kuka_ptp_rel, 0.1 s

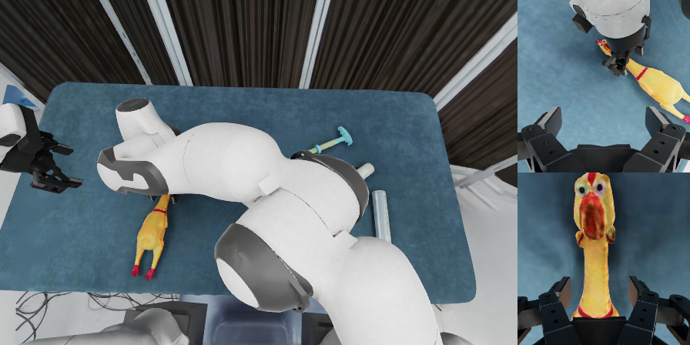R joints 36 49 17 -86 4 121 7, 373 294 37, -36 3 -93, -8 -100 0, 58. L joints 10 -22 25 -149 -13 127 53, 368 432 258, 19 -28 -94, -84 -55 0, 85. Camera 144 -19 844, 38 4 -92, 8 -100 -1

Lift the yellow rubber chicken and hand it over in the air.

R: PTP_REL {A1 0.00, A2 -0.05, A3 0.01, A4 0.02, A5 0.00, A6 -0.12, A7 0.03}
